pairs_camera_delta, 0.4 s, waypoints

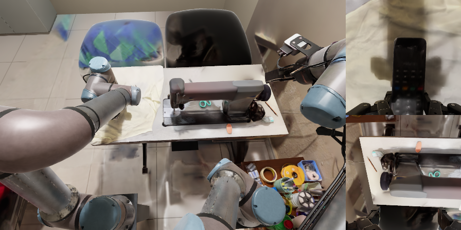R 358 -121 592, -1 -2 100, -100 6 -1, 88. L -296 -66 982, 0 44 90, -97 -21 10, 49. Camera 889, 0 -48 -88

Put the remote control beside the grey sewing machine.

L: position x=+106 y=+73 z=-108 rotation rx=+7.0 ry=+7.9 rz=+19.6 grip=-41
